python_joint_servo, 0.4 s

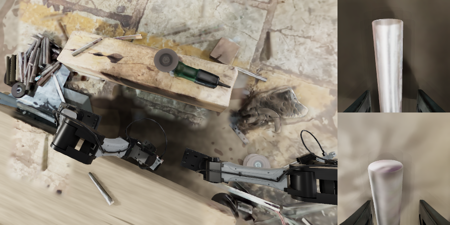R joints -71 149 97 -36 -1 -23, 149 -734 -138, 3 -2 -100, -74 -67 -1, 45. L joints -97 129 50 7 4 11, -59 -52 -131, -10 -30 -95, -95 32 0, 45. Camera 93 -202 872, 7 14 -99, 34 -93 -10
right.servo_j([-1.242, 2.597, 1.685, -0.632, -0.015, -0.405])
right.gripper.move(0.045)
left.servo_j([-1.700, 2.255, 0.872, 0.126, 0.062, 0.187])
left.gripper.move(0.045)

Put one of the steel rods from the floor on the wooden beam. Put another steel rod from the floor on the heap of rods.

right.servo_j([-1.241, 2.602, 1.692, -0.638, -0.015, -0.410])
right.gripper.move(0.044)
left.servo_j([-1.700, 2.258, 0.871, 0.129, 0.062, 0.186])
left.gripper.move(0.044)
